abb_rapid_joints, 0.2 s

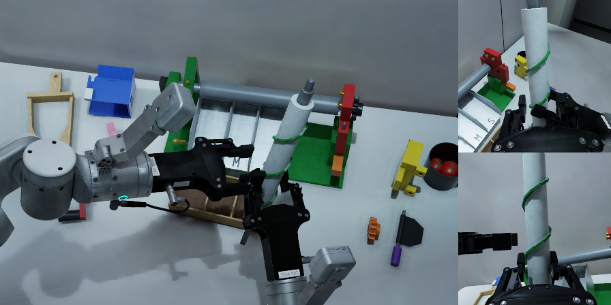R joints 11 15 -42 -99 29 -17 -22, 523 -6 225, 91 29 29, 37 -88 -30, 33. L joints -77 53 81 -96 -84 20 -23, 518 26 269, 39 -87 -30, -87 -45 18, 40. Camera 103 -15 1043, 48 8 -87, 15 -99 0
T_ROB_R: MoveAbsJ [11.3,14.7,-41.9,-98.7,28.7,-17.1,-21.8], vmax, fine, tool0;
T_ROB_R: g_MoveTo 33.0;
T_ROB_L: MoveAbsJ [-77.5,53.3,80.8,-96.2,-84.4,19.6,-22.8], vmax, fine, tool0;
T_ROB_L: g_MoveTo 40.1;

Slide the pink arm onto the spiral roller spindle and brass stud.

T_ROB_R: g_MoveTo 0.0;
T_ROB_L: MoveAbsJ [-77.6,54.3,80.7,-96.7,-84.6,20.0,-23.3], vmax, fine, tool0;
T_ROB_L: g_MoveTo 40.5;
